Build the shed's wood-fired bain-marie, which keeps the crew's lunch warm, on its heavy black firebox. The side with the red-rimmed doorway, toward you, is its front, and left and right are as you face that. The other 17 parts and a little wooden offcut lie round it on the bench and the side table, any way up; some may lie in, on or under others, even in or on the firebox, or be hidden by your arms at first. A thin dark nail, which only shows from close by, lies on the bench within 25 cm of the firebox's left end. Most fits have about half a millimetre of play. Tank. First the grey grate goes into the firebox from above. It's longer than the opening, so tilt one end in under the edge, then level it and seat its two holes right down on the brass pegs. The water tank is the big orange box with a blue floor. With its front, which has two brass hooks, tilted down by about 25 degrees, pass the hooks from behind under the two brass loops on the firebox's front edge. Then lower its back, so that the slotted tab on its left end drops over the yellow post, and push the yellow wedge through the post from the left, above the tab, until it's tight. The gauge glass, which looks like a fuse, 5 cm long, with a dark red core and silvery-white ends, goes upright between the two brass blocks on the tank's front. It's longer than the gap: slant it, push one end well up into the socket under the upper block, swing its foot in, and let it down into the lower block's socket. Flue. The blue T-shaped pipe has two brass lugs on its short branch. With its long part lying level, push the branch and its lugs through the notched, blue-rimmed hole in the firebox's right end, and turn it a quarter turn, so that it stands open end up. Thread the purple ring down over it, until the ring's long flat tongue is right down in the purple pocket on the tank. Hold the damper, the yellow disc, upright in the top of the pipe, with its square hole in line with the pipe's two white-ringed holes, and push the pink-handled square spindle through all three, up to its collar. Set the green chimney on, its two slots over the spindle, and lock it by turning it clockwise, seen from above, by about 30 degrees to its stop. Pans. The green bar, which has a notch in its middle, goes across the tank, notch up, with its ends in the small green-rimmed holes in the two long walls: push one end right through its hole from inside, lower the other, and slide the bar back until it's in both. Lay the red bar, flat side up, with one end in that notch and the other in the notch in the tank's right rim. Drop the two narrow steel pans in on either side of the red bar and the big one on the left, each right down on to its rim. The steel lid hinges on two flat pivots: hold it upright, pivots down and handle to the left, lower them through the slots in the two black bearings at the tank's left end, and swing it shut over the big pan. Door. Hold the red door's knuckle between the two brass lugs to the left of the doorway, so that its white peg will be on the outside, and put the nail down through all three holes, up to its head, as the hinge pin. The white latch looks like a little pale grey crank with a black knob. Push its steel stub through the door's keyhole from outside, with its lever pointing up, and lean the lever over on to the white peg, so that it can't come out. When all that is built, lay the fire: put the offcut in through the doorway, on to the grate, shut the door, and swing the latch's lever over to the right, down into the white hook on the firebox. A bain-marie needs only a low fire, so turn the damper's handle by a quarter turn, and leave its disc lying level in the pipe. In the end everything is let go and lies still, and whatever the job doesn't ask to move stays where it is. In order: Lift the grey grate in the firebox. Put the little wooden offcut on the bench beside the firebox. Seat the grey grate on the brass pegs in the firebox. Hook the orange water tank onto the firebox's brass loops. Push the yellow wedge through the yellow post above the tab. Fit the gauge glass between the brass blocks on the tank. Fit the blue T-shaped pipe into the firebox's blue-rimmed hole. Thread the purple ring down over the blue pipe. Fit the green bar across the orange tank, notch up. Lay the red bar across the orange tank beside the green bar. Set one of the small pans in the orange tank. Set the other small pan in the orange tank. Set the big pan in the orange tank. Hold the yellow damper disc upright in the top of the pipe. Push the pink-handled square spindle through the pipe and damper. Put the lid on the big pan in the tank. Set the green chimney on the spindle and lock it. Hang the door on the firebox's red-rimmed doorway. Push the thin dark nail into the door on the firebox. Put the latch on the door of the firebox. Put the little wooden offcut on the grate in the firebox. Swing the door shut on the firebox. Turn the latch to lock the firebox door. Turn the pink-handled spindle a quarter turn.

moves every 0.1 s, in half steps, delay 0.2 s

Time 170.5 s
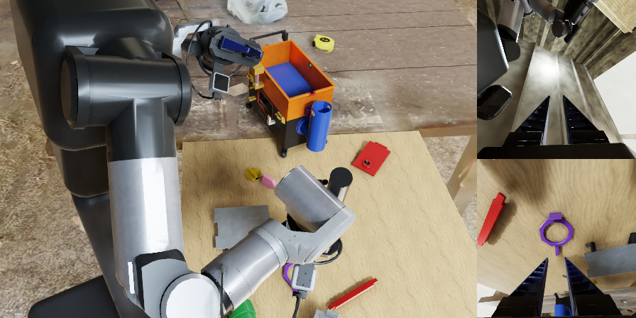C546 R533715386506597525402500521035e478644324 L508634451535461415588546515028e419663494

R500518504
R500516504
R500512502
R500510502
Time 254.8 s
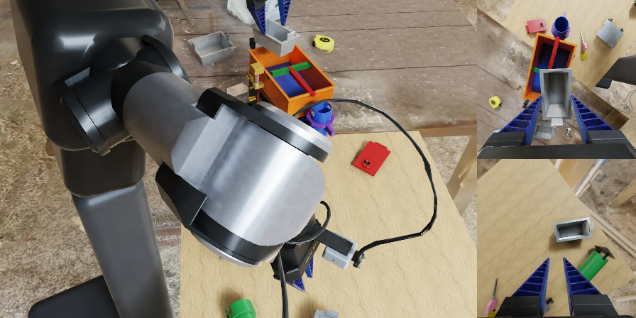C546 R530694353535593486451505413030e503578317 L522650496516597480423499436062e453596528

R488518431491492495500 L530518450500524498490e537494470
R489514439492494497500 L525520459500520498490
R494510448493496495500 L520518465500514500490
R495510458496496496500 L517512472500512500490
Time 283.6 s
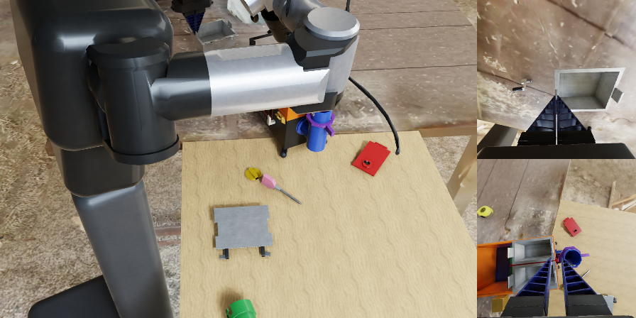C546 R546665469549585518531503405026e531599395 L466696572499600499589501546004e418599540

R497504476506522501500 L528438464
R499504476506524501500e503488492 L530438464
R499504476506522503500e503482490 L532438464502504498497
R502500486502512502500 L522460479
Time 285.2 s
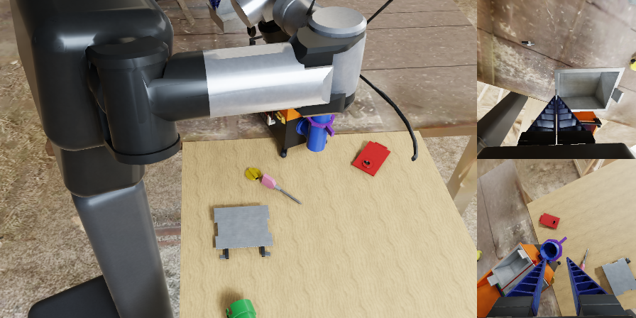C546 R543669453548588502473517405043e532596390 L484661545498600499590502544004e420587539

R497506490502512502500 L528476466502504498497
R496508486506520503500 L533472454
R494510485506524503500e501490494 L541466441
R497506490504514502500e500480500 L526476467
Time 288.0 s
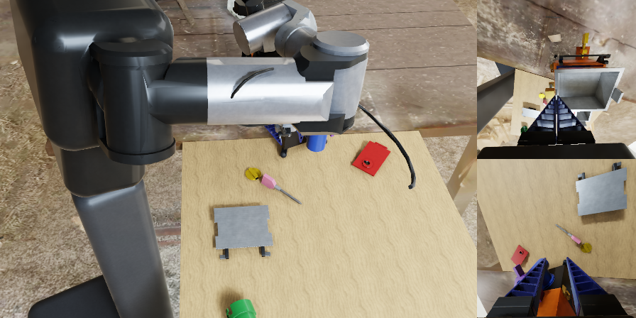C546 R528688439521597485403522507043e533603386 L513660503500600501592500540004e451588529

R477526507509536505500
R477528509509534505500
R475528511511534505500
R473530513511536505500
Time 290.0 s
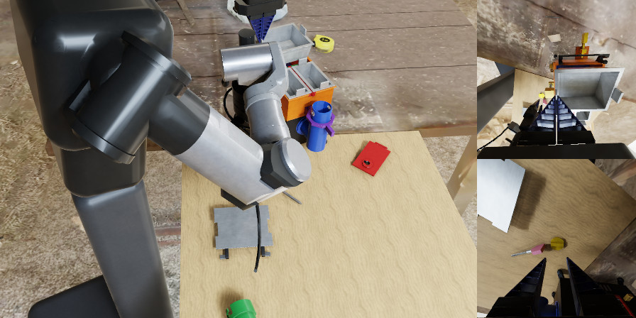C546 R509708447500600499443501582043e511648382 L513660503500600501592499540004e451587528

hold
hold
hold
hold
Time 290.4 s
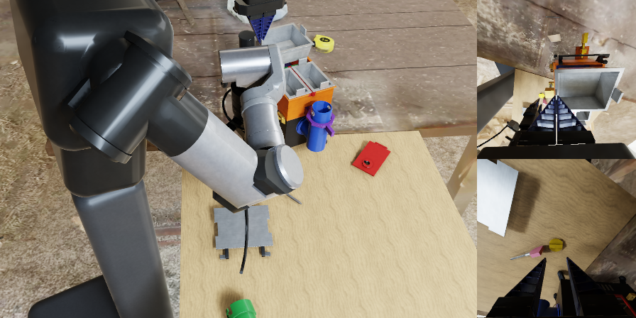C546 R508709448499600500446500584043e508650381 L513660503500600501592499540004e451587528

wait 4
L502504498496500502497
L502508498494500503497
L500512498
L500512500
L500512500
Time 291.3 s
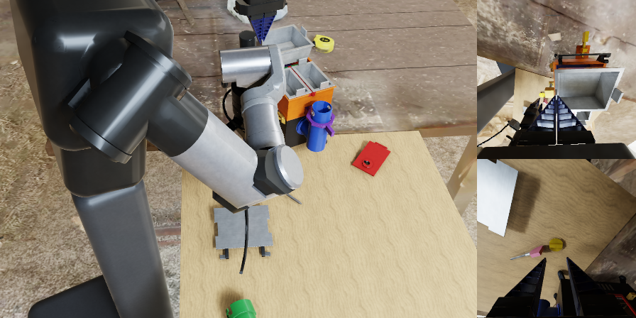C546 R508709448499600500446499584043e508650381 L513661502500600499592501540004e452588528

L500512500
L498512500
L498512500
L498514500
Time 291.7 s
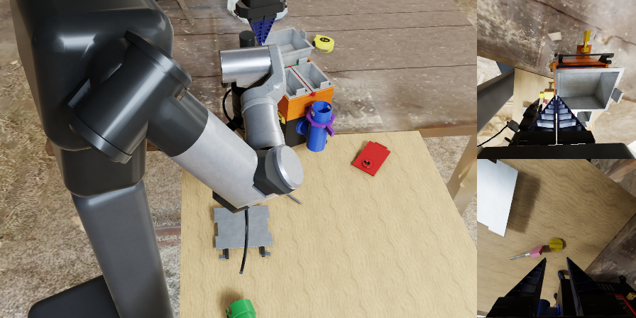C546 R508709448499600500446499584043e508650381 L513663502500600498592501540004e452588528

L500510500
L498510498
L500512498
L498514498
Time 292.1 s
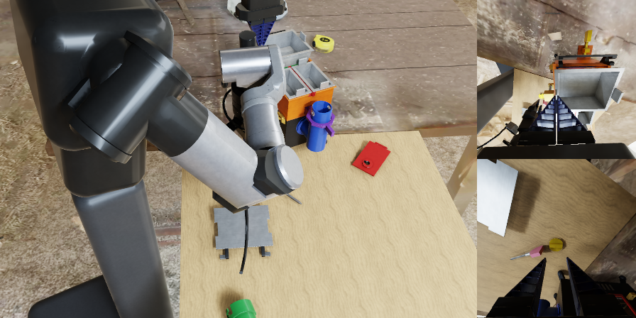C546 R508709448499600500446499584043e508650381 L513664503499600498592501540004e452589529

L498510498
L498510500
L500512500
L500514498
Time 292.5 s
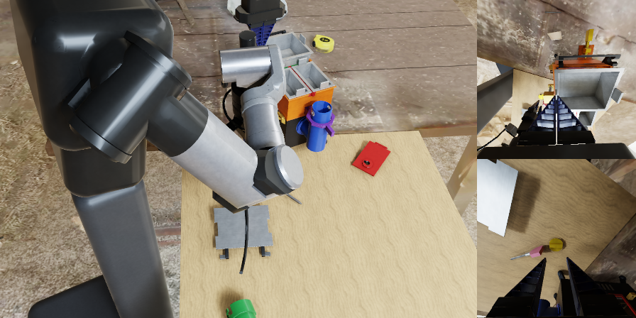C546 R508709448499600500446499584043e508650381 L513666503500600498592501540004e452590529

L500510498
L500510500
L500512500
L500514500
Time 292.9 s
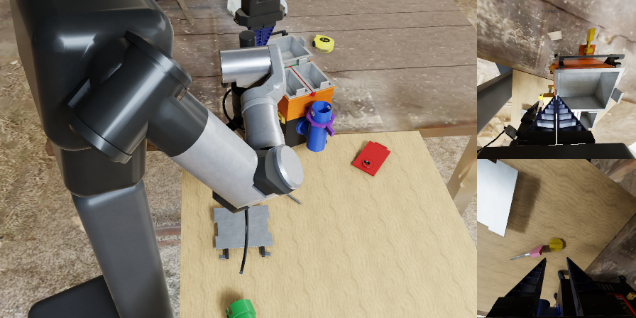C546 R508709448499600500446499584043e508650381 L513668502499600498592501540004e452591529

L502508500
L500500500
L500500500
hold
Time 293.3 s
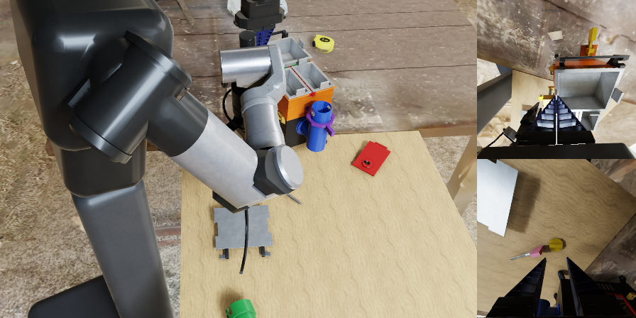C546 R508709448499600500446499584043e508650381 L513669502499600498592502540004e452592529

hold
L502502500
L502504502
L502504502
L502504500
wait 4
L500500500
hold
hold
hold
L502500502
L502502504
L502504502
L502508502
L502508502
L502506502
L502504502
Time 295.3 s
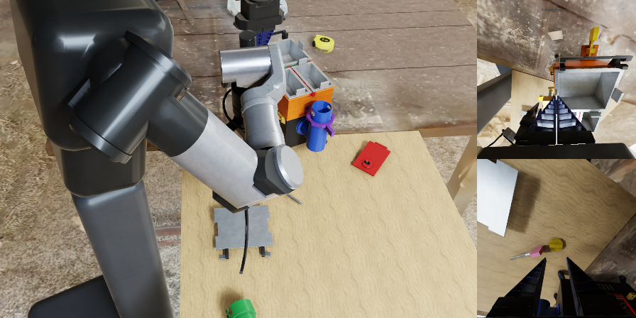C546 R508709448499600500446499584043e508650381 L513671502499600498592502540004e452592529

L502506502
L502506502
L502506502
L502504502
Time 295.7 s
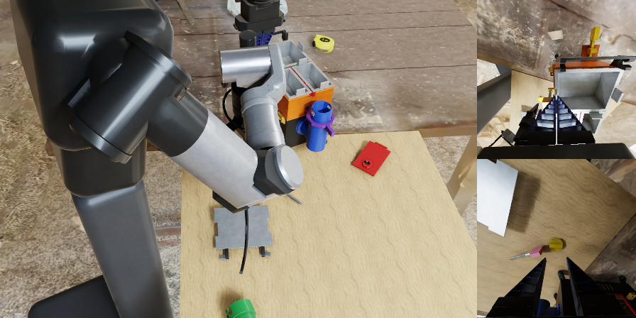C546 R508709448499600500446499584043e508650381 L513672502499600498592502540004e452593529

L500500500
hold
hold
hold
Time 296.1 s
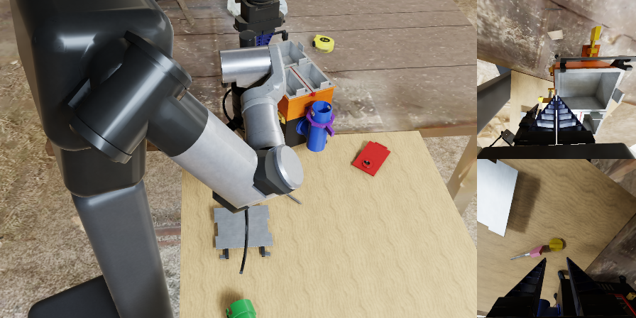C546 R508709448499600500446499584043e508650381 L513672502499600498592502540004e452593529

hold
L500500500500500500518
L500500500500500500518
L498500500500500502513
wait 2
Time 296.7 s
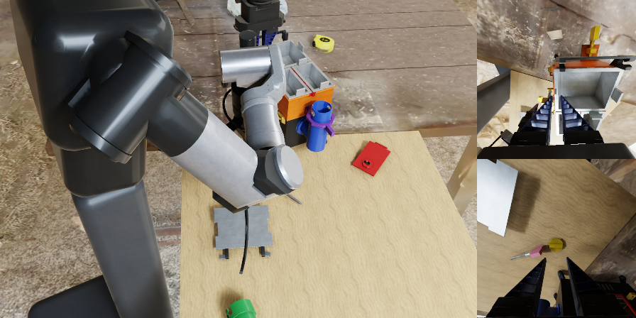C546 R508709448499600500446499584043e508650381 L513672502500600498592501540019e452593529

hold
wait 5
R498516500498504500500
R498532498498510500500
R496540496500510500500
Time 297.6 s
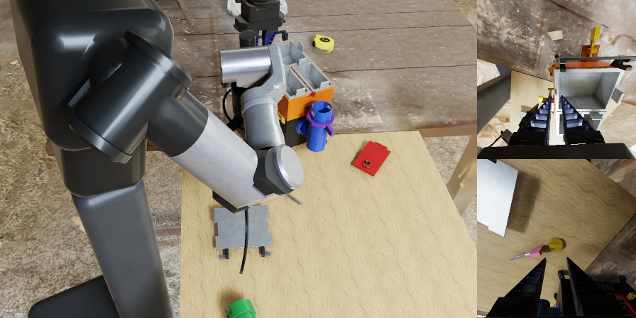C546 R508710448500600500447500585043e508650381 L513672502499600498592502540021e452593529

R498536496500508500500
R496526496e468520502
R496522498e468520504
R496520498
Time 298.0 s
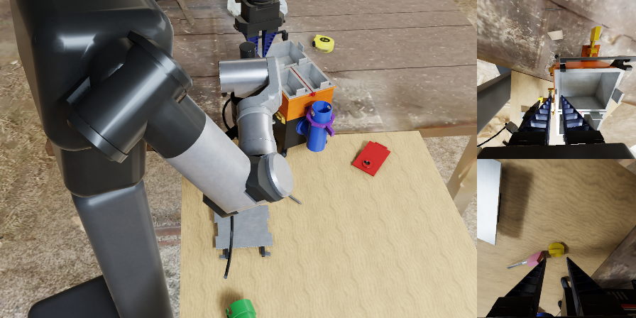C546 R509716447501600500452500588043e504654381 L513672502499600498592502540021e452593529

R500518500
R498514500
R496512498e480510504
R498512500e478512505
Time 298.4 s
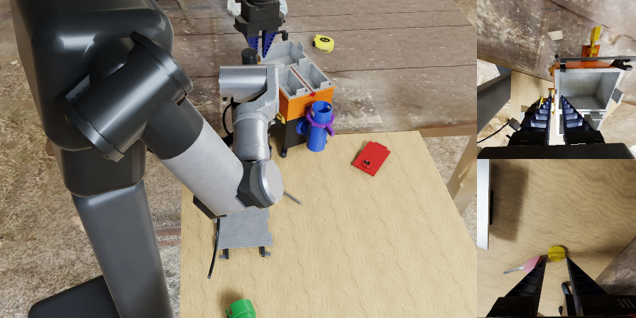C546 R508720447500600500452500588043e500656381 L513672502499600498592502540021e452593529

R498512498
R500510498
R500508500
R500504500
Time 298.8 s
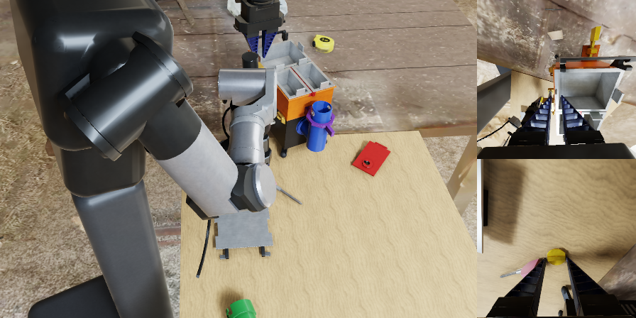C546 R508722447500600500452500588043e497657381 L513672502499600498592502540021e452593529

hold
hold
hold
R498502500500500500460
R500502500500500500460
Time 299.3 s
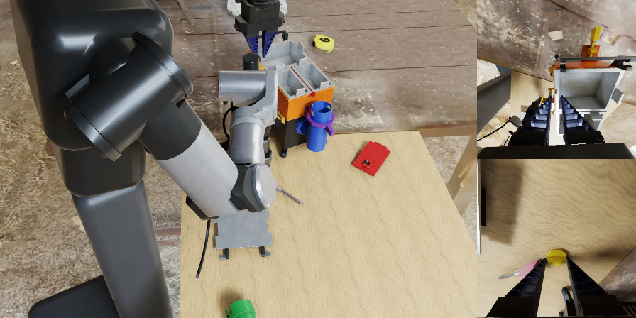C546 R508723447500600500452500588043e497658381 L513672502499600498592502540021e452593529

R500502500498500500466
R500502500498500500466
R500502500500500500466
hold
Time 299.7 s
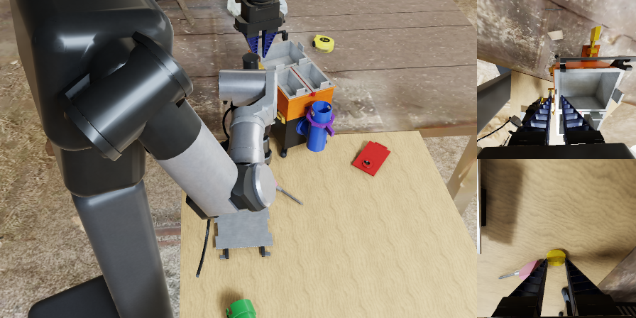C546 R508723447500600500452500588035e497657381 L513672502499600498592502540021e452593529

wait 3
R498478500 L500478500
R498456500 L500456502500500498500
R504430504506494499490 L507442495496492498500
R508414501512490499490 L506440483495486505500
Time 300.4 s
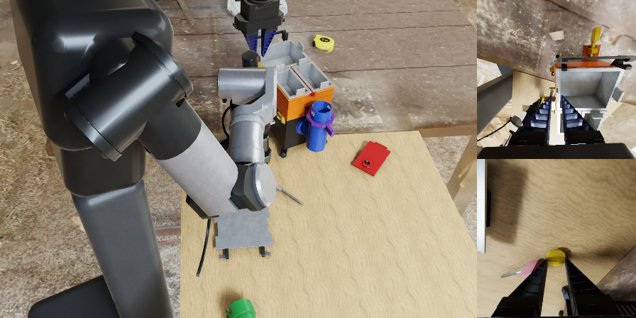C546 R508722447500600499452501588035e497657381 L512671502498600498592503540021e452592528

R512422501520482498490 L509460475493478509508
R514438500524474497490 L510480467489472509508
R512450499524474499490 L508490467487468512505
R512452497526474499490 L510488467489468513500
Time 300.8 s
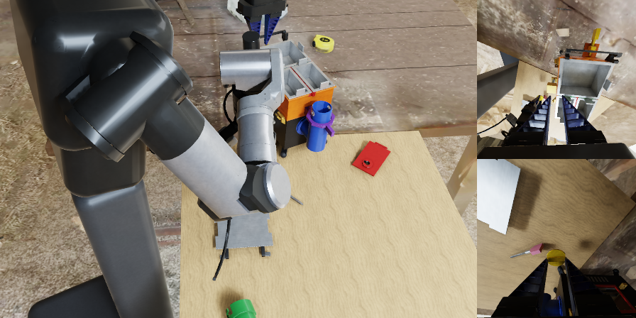C546 R509707447500600507445494583035e503654378 L513660499495600494587507548024e454588527

R514454496526474499490 L510488465489470513500
R514456496524476499490 L510490463489470511500
R514454496524476499490e523468435 L510490465489468511500
R514454496526476499490e522464433 L510488465487470514500
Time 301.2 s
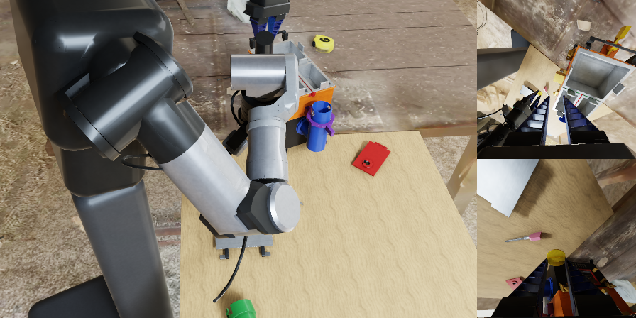C546 R512696446497596527428479566035e506651364 L514658491487598482570522568029e459589523

R515456494524476497490 L510488465487470514500
R511456495524474497490 L510490465489468511500
R514454496524474497490 L510490465489470511500
R515456494524476499490 L510490463487470514500
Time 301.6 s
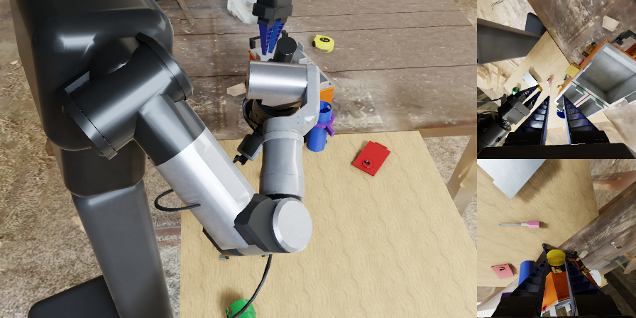C546 R514686446490590543416469546035e509646352 L516656483482594471550534580029e463590520

R517456494524478499490 L510490463487468514500
R517458494524478499490 L508492465487468512500e502496498
R515456494524476499490 L508492465487470512500e500496500
R517458494524476499490 L507492471491470513500
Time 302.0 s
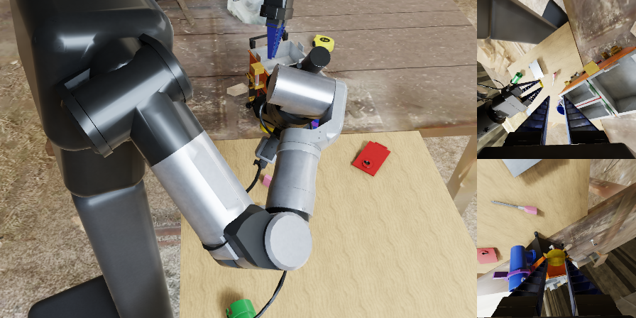C546 R515678445483582554410465525035e508643344 L517654476481590460530544585029e464591518

R518458496524478499490 L508492467489470513500
R517458494522478501490 L506494463487470514500
R517456494522476499490 L506494463487470514500
R518458496522478499490 L506492467489472513500
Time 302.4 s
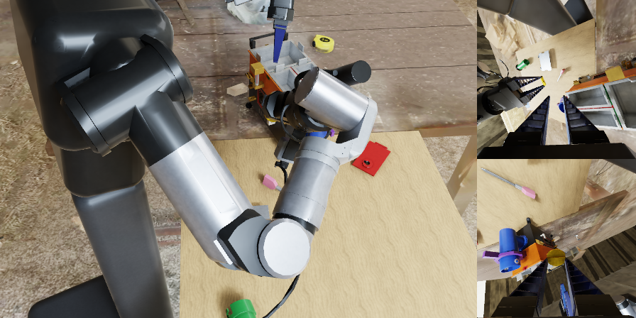C546 R518668444470570565407463497035e508641341 L519652467484583447502554584029e464591519

R510474499514488500490 L504494479493482507500
R506492499 L504496481495484507500
L504494479493480509500
L503494477493482507500
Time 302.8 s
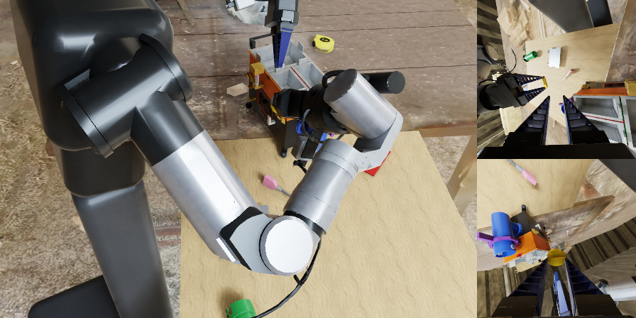C546 R520661444462562569408465481035e510640343 L520651461488579439484559579029e463592520

L501498490496490504500
L501498490496492504500
L503498490495490505500
L501498490495490505500
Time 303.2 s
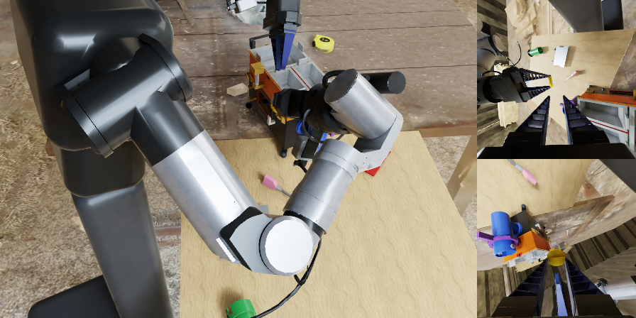C546 R520661443462562569408465480035e510640343 L521650458491576435473560575029e462592521

L501498492496490504500
L501498490496492502500
L501498490496492504500
L501498492496492504500
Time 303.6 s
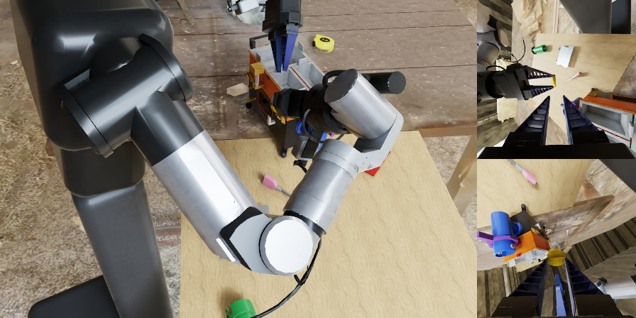C546 R520661444462562569408465480035e510640343 L522649455493574433466562571029e462593521

hold
hold
hold
hold
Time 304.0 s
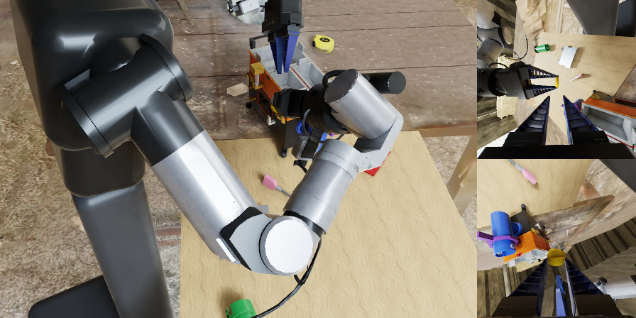C546 R520661444462562569408465480035e510640343 L522649454494572431462562569029e461593522

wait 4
L497512490
L495526478502502498500
L495534474
L493530475
L494522483
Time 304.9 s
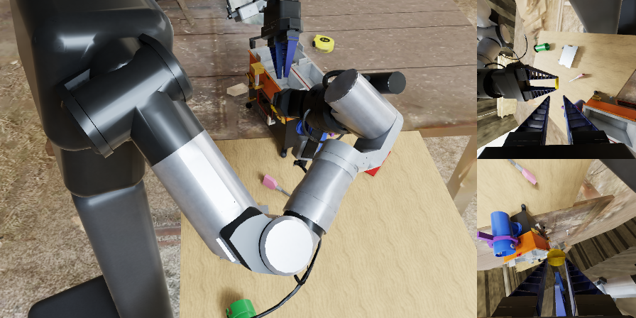C546 R520661444462562569408465480035e510640343 L522652451495572431463563569029e461594522

L496518484
L496516486
L497516488
L497514490
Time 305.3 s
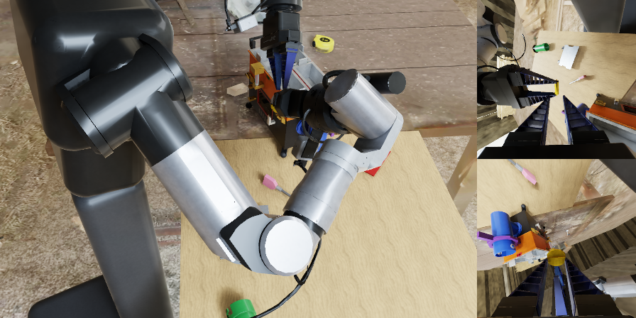C546 R520661444462562569408465480035e510640343 L521656448495573431463562569029e462596521

L497512492
L497510492
L497510492
L499510492
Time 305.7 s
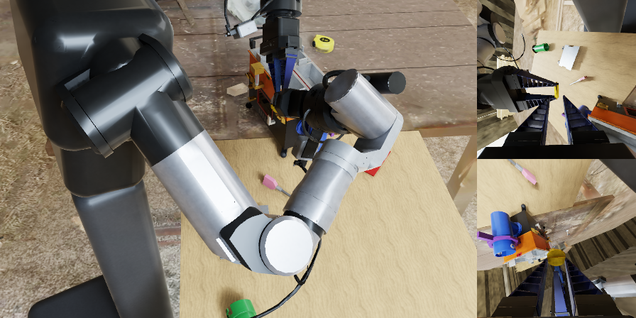C546 R520661444462562569408465480035e510640343 L521658446495573431463562569029e463597520

L499508494
L500506498
L500504500
L498504500
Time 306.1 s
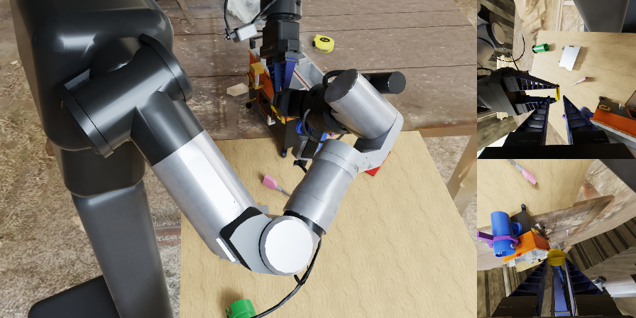C546 R520661444462562569408465480035e510640343 L521658445495572431463562569029e463597520

L500504500
L498504500
L498504500
L500504500
L500504500
L498504500
L498504502
L500504502
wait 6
L498500500500500500471
L498500500500500500471
L500500500500500500485
hold
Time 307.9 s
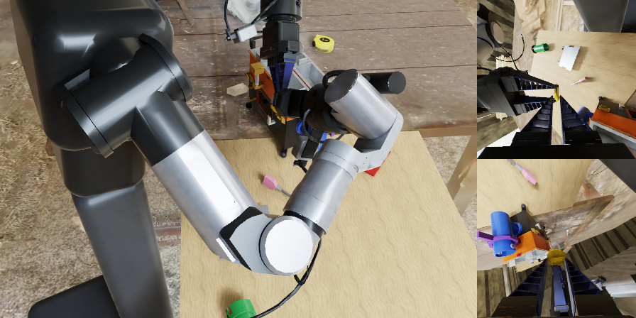C546 R520661443462562569408465480035e510640343 L521659445494573432463562569009e463597520

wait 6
R500500500500500500528
R500500500500500500528
R500500500500500500524
R500500500500500500506
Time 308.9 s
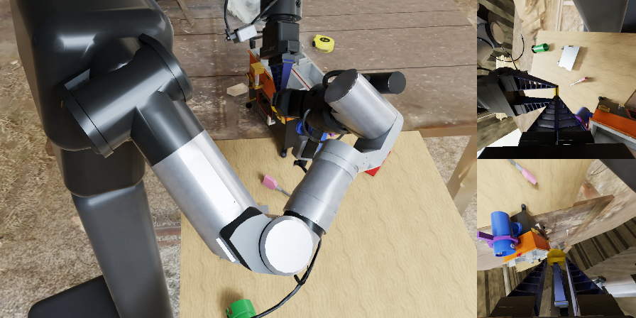C546 R520661443462562569408465480048e510640343 L521659445494573432463562569003e463597520

hold
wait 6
R507490489
R512482479
R521476471
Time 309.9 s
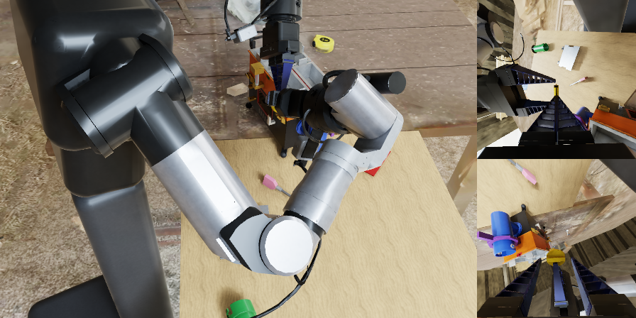C546 R520661443461562569409465480062e510640342 L521659445494573432463562569003e463597520

R520472467
R519474470
R517478474
R511488487
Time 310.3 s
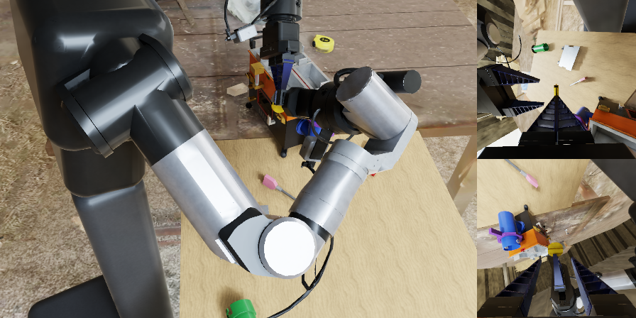C546 R523655437461561569409465480062e511637340 L521659445494573432463562569003e463597520

R505496495
hold
hold
R498522500493492491474 L504490520512500497498
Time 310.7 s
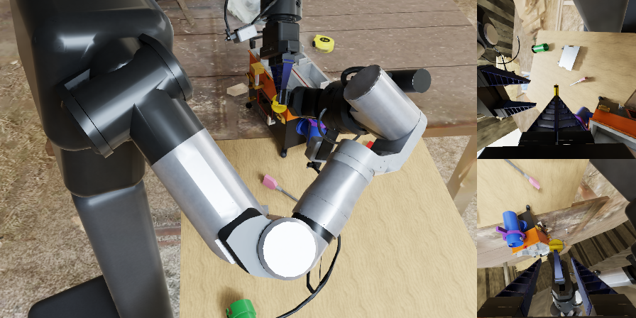C546 R525653435462561569408465480062e511636339 L521659445494573432463562569003e463597520

R494542503486482484474 L511482541522500495498
R491550505484478480486 L519476558530500495498
R491552505483478478500 L522480568534500494498
R492530503488486487500 L517486542520500496498
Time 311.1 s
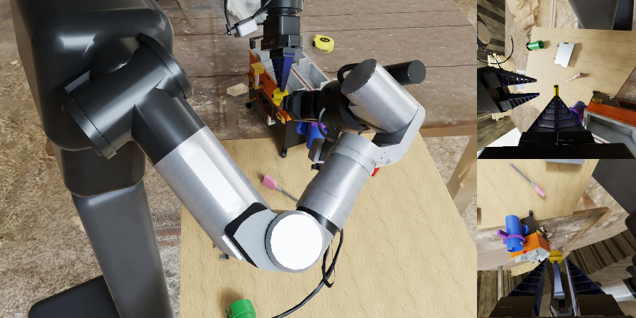C546 R524659435462569561408471475038e514635341 L522657450496579439464555575003e463593519

R492528503491488489500 L517496544520498496498
R494540503488484483500e518484514 L521506562528496495498
R490532503488484487500e517482510 L520500548521496493498
R494532503488486485500 L518504550522496495498
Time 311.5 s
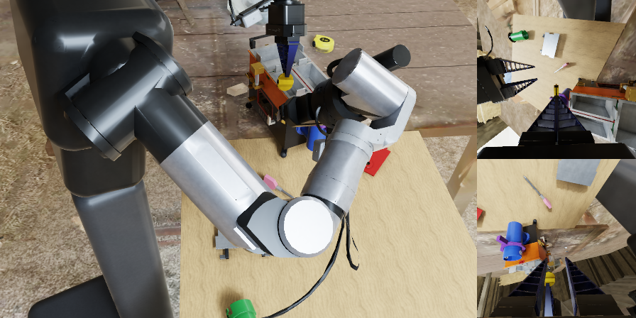C546 R523667436464578550408479467038e517634345 L526656461499589455466542584003e464586518

R494540503488484483500 L524510564528494495498
R490532503490484487500 L522508552521494493498
R492532503488484485500 L520514550521494493498
R494540503486482484500 L525522559525494493498
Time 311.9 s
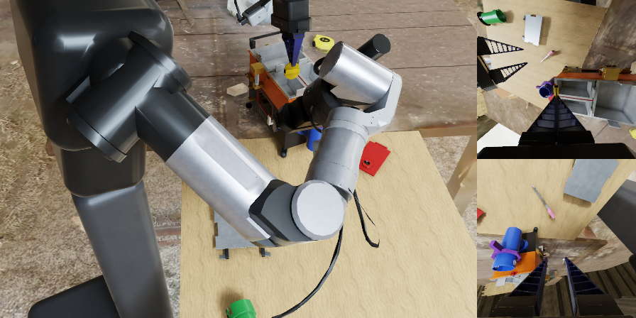C546 R522674436467585541410485459038e519632348 L530657471503595469464530589003e464583516

R492534503488484487500e514488518 L520520550521496493498
R492538503488484483500e516486520 L517518540518494496498
R494548503483480478500 L517520542518494496498
R487552506483476478500 L511514525510498497498
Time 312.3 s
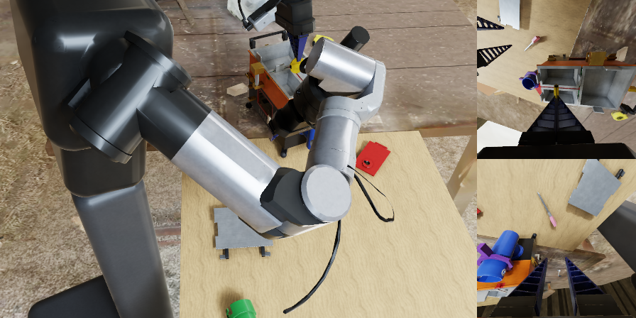C546 R521682437473592528414491449038e522631354 L534661483509599486462516591003e465581515

R489552505483476478500 L503504508
R488552503481476478500
R488552503482476480500
R494530501491486489500e511488525 Le499486494
